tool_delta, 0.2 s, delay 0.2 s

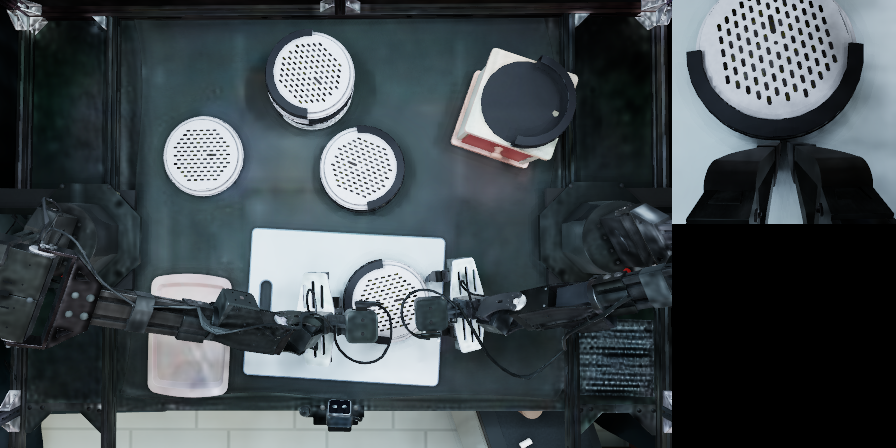R 167 845 -109, -42 91 -3, 9 1 -100, 51. L -6 841 -128, 44 90 2, 3 0 -100, 4. Camera 867, -1 100 3, 100 1 0

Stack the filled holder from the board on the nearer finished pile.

R478499501500498501499 L507494500501500500499
